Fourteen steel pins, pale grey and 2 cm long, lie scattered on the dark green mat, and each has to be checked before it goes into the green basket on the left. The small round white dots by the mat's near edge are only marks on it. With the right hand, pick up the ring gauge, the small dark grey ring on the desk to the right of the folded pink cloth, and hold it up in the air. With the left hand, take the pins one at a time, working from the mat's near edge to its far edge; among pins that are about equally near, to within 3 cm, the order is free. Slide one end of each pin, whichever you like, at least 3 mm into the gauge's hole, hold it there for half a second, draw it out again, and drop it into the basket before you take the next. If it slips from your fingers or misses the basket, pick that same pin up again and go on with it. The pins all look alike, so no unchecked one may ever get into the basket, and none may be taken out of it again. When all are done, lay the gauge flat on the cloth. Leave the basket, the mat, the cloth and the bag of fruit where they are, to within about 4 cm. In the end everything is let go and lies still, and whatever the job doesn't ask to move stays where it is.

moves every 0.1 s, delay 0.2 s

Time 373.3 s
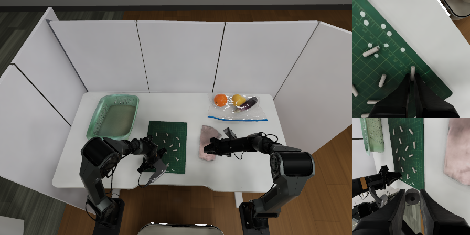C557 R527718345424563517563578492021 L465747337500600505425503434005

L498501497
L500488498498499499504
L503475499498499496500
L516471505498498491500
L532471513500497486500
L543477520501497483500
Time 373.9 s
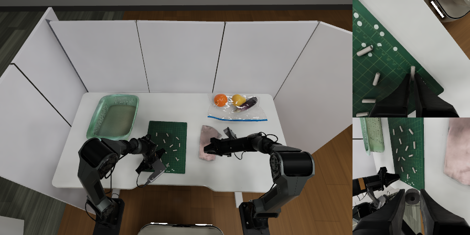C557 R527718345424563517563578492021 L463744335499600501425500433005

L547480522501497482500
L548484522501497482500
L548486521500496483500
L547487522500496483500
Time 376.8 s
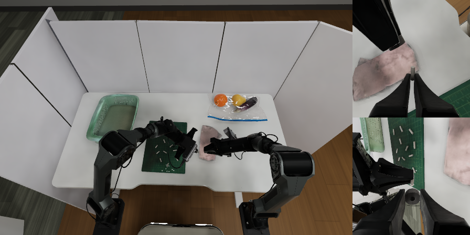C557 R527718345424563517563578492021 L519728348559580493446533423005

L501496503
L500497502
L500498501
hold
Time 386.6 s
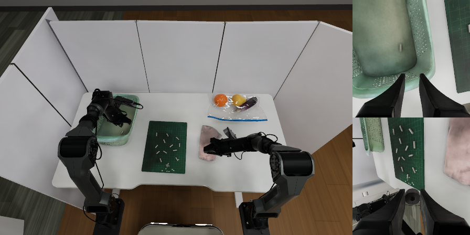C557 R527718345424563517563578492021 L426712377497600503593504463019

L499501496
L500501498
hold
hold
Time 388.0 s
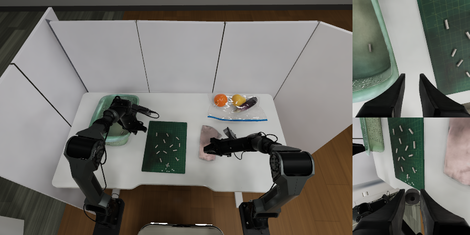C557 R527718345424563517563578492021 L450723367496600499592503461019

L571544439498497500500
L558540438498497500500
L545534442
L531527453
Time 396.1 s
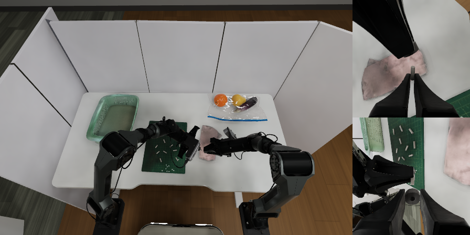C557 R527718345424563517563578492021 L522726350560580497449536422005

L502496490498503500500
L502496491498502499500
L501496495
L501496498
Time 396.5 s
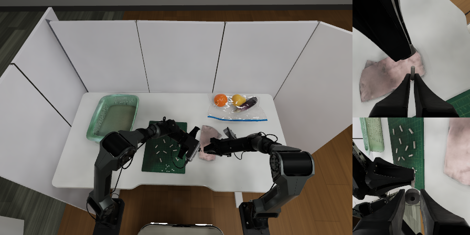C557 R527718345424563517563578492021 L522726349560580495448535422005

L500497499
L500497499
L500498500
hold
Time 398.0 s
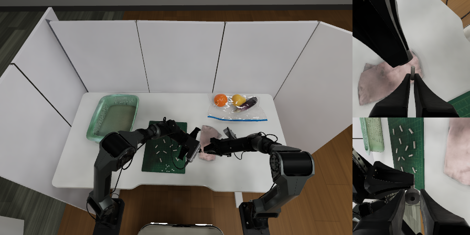C557 R527718345424563517563578492021 L523725347561579494448534422005

L507493500
L506494500
L505495500
L505495501
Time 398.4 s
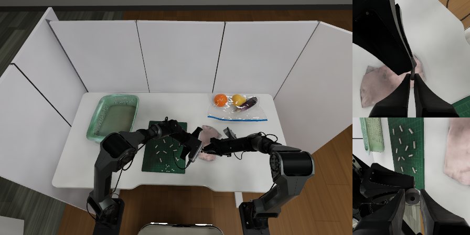C557 R527718345424563517563578492021 L525724347561579494448534422005

L506495502
L506495503
L506496503
L506496504
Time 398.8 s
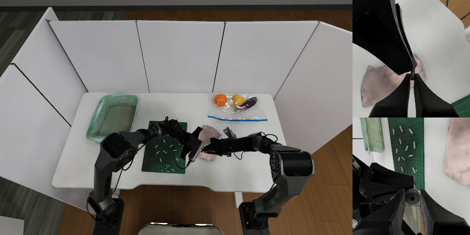C557 R527718345424563517563578492021 L525724347560580495447534422005

L506496504
L505496504498498500500
L503498503496495500500
L502498501491490501500
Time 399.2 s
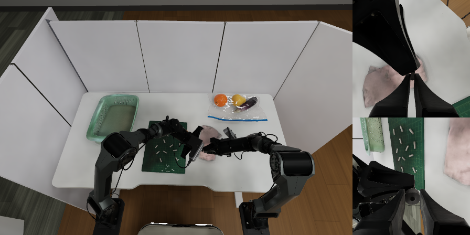C557 R527718345424563517563578492021 L526723348560580494447535422005

L502499500488485501500
L502499498485481502500
L501498497484479502500
L501498495484479502500
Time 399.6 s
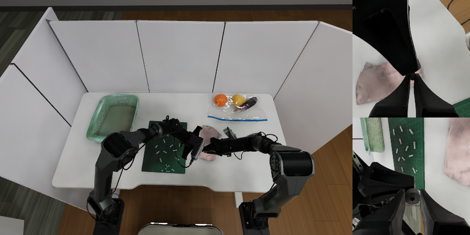C557 R527718345424563517563578492021 L526723347559580493455526414005

L501498494484479502500
L502498495489486501500
L502498497494492500500
L503498498498497500500
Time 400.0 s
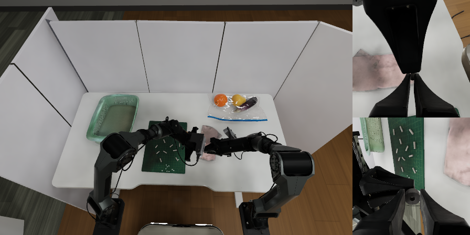C557 R527718345424563517563578492021 L525723346559581492475509403005

L503498498
L502498499
L502498499
L502499499
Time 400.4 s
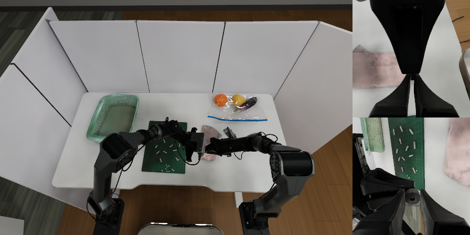C557 R527718345424563517563578492021 L525723345559581492480505402005

hold
hold
hold
hold
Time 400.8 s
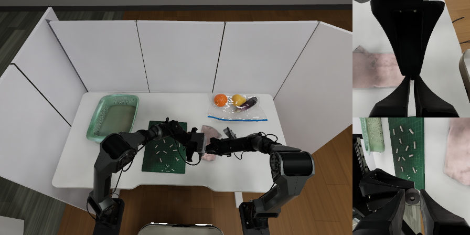C557 R527718345424563517562578492021 L526723345559581493481505402005

L497502501
L493505501
L482511504501501501500
L470516507502502503500
L461513510502504505500
L456506513503505507500
L454500515503506508500
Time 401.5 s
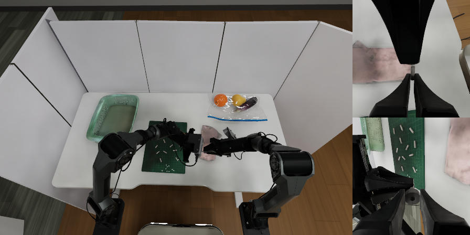C557 R527718345424563517563578492021 L521725345557582493478506403005

L453498515504506509500
L452499514503506509500
L452500514503506509500
L452500513503507510500
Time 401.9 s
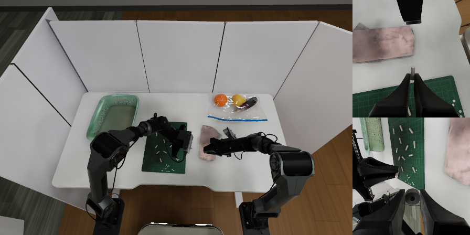C557 R527718345424563517563578492021 L506724351550587494472509405005

L452500513503507510500
L452499513504507509500
L453497514504506509500
L453496515504506509500
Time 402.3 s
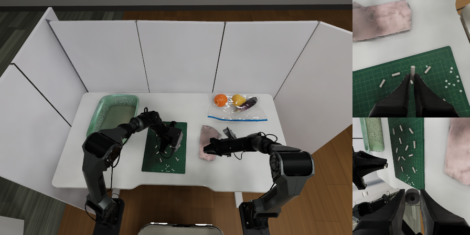C557 R527718345424563517563578492021 L491724355540591493463509407005

L453497515504506509500
L453496516504507509500
L453496516504507509500
L453496516504507509500
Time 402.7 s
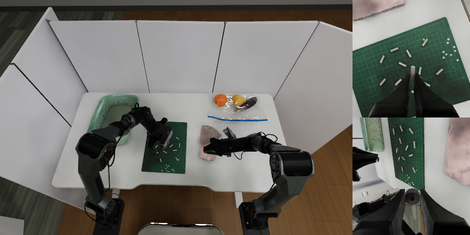C557 R527718345424563517563578492021 L477722359531595495456510411005

L453496515504507509500
L453496515504507509500
L452496515504506509500
L452497515503506509500
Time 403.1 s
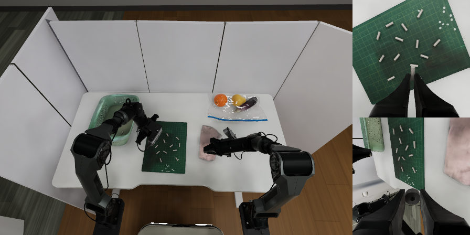C557 R527718345424563517563578492021 L463721364522598498449510415005

L452498515503506509500
L452498514503507509500
L452499513503507509500
L451500513503507509500
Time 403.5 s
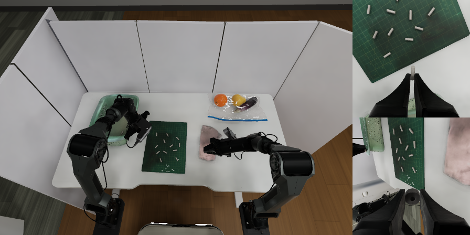C557 R527718345424563517563578492021 L449719369513599501442509419005

L452501514504507509500
L451502514503507509500
L452502514503506509500
L452502515503505507500
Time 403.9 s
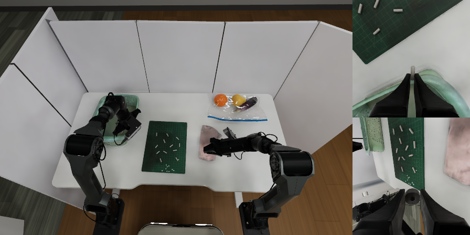C557 R527718345424563517563578492021 L435718374504600505436507424005

L452504514501503505500
L458505513500502503500
L464506510
L476506505
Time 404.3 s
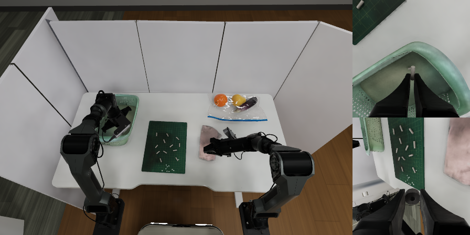C557 R527718345424563517563578492021 L423718378499600509433506426005

L486506501
L501499495499500500516
L510493490500500500516
L523484483500500500510
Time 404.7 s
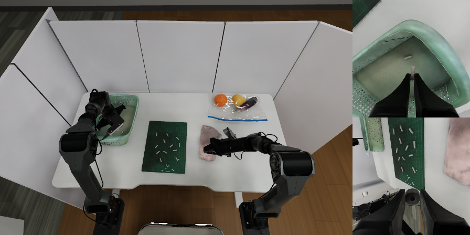C557 R527718345424563517563578492021 L417718380498600510432506427007

L532478478500500500500
L523485483
L509494489
L498502494
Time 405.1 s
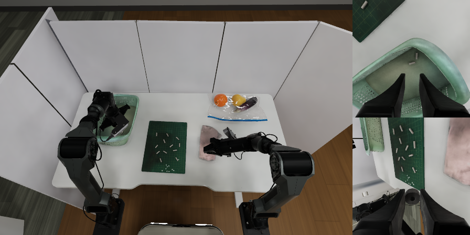C557 R527718345424563517563578492021 L425711377499599512431508428020

L496504495
L496504496
L496504496
L496503497
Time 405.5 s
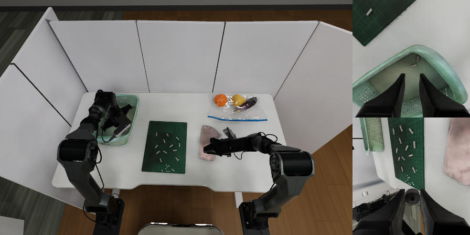C557 R527718345424563517563578492021 L427710375499599512431508428020

L497503498
L498502499
L498501500
hold
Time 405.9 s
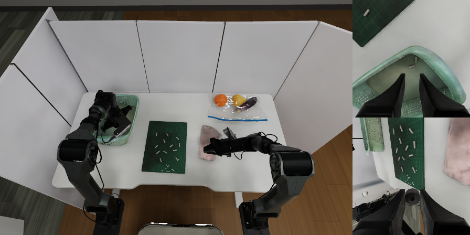C557 R527718345424563517563578492021 L427711374499599511431507428020

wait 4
L506505500500501500500
L523516498500505500500
L546531494499511500500
L570546486498517500500
L584556476498521500500
L587559464498523500500
L581557454498523500500
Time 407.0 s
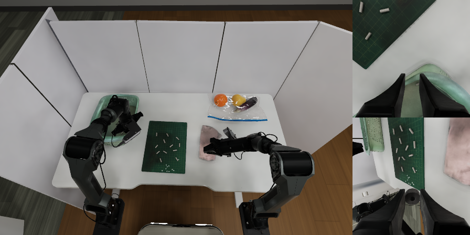C557 R527718345424563517563578492021 L441721370499600507423504437020

L568551450498521500500
L552541454499518500500
L533527468500512499500
L518514483501506499500
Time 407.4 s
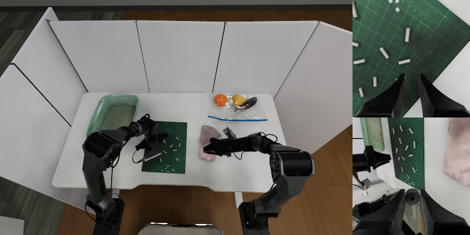C557 R527718345424563517563578492021 L466739355499600503409501459020

L508505494
L504502499
L503502499
L503502499
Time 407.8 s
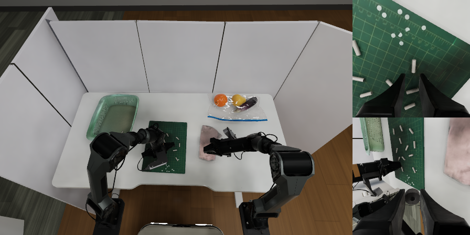C557 R527718345424563517563578492021 L471744349500600503406501465020

L503502499
L502502499
L501501499
hold
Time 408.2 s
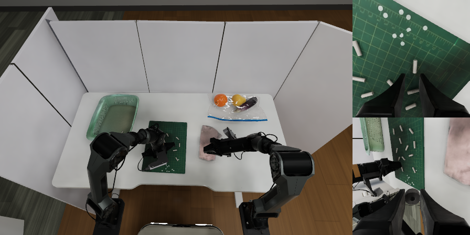C557 R527718345424563517563578492021 L472744349500600504406502465020

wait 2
L499502498
L497504496
L498503497
L499504499
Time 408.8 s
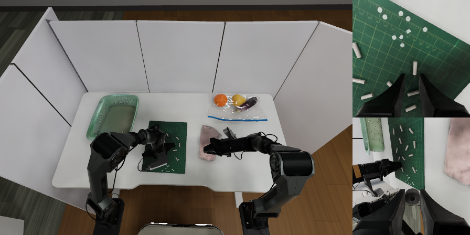C557 R527718345424563517563578492021 L472745348500600504406502466020

L500506500
L500505500
L500503500
hold
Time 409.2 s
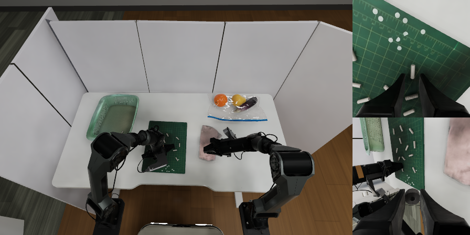C557 R527718345424563517563578492021 L471746348500600504406502466020

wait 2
L500500500500501500494
L500500500500501500494
L500500500500500500490
L499500500500500500492
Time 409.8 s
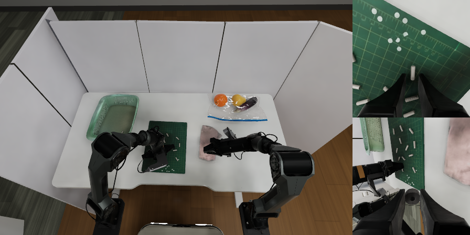C557 R527718345424563517563578492021 L471747348501600504406502466016

L499500500500500500494
L499500500499500500495
hold
hold
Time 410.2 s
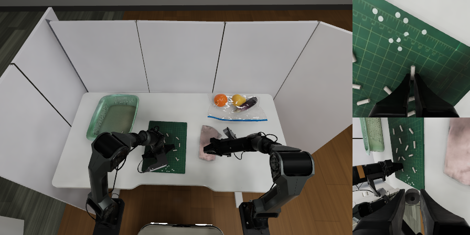C557 R527718345424563517563578492021 L472747348501600504406502466005

L499500500500500501504
L502487500499498498500
L504475500497496495500
L516470501496493490500
L530470505496490486500
L539477506496488484500
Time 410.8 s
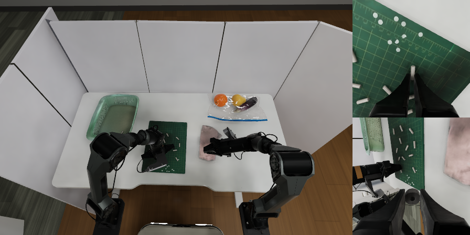C557 R527718345424563517563578492021 L472743347503600501407503463005

L544481505495488483500
L545484504494487482500
L545487504494487483500
L544488504494487483500
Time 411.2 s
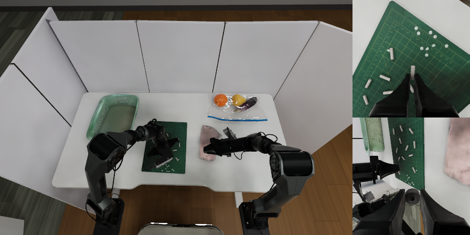C557 R527718345424563517563578492021 L483738348518598497413514452005

L545488505494488483500
L547487505495488482500
L548487506495488482500
L548485506496487482500
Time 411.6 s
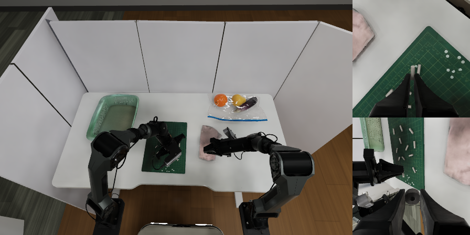C557 R527718345424563517563578492021 L496736347534594492424523439005

L545484505496488484500
L534486505498491488500
L529485504498492489500
L525485503498493490500
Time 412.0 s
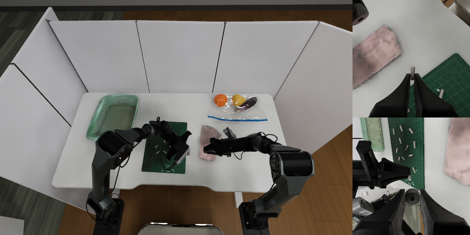C557 R527718345424563517563578492021 L509733348550586492437530429005

L524485503499494491500
L519487503500495493500
L518486502501497495500
L519485502501498497500
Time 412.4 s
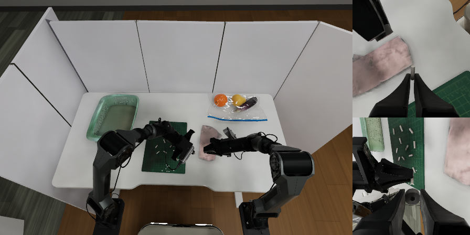C557 R527718345424563517563578492021 L515731347558581492444532424005

L519485502
L517486501
L511490500
L508493500
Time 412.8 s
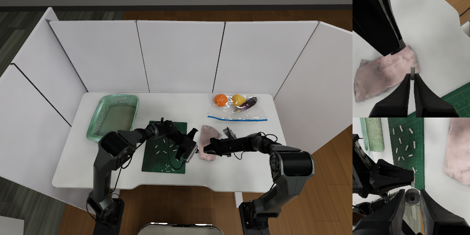C557 R527718345424563517563578492021 L520727348560580494447534423005

L506494500
L505494500
L505494500
L505494500
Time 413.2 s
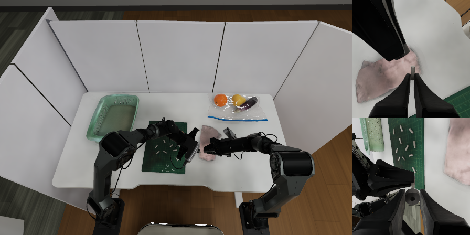C557 R527718345424563517563578492021 L521727348560580494447534422005

L504495500
L503496501
L502497501
hold
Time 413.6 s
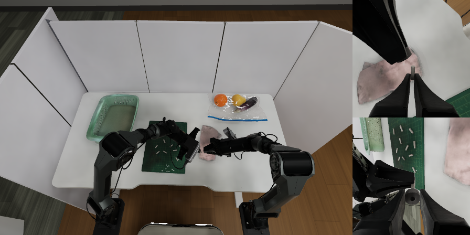C557 R527718345424563517563578492021 L522726348560580494447534422005

hold
hold
L503497498
L507493497
L508492498
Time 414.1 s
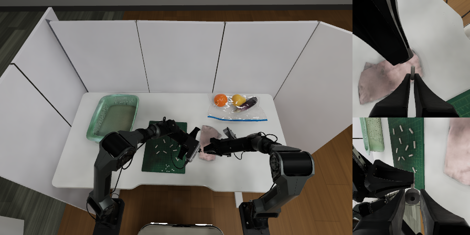C557 R527718345424563517563578492021 L522726348560580494447534422005

L507493499
L505494500
L505495500
L504496500
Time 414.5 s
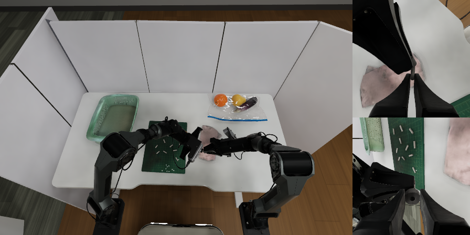C557 R527718345424563517563578492021 L525724347560580494447534422005

L505496499
L505496500
L505496501
L505496501
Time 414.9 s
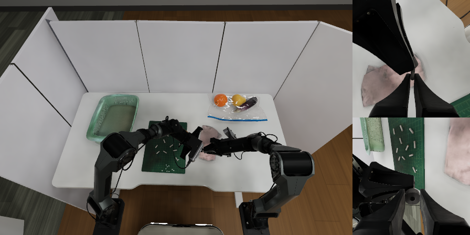C557 R527718345424563517562578492021 L525724347560580494447534423005

L504497501
L504498502
L504498503
L503498503498497499500
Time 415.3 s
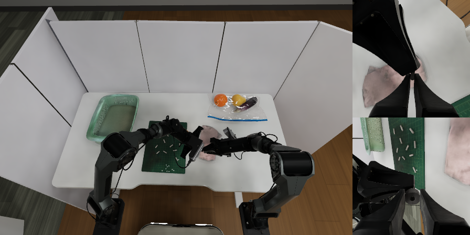C557 R527718345424563517562578492021 L525723348560580494446534423005

L502498503496494499500
L502498501491489500500
L501498500487484500500
L501498498485480501500
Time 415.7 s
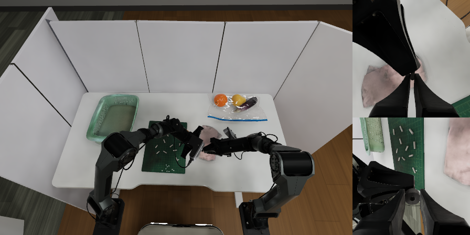C557 R527718345424563517563578492021 L526723348559580494448532421005

L500498497484479501500
L500498495483478501500
L500498494484478501500
L500498495489484501500
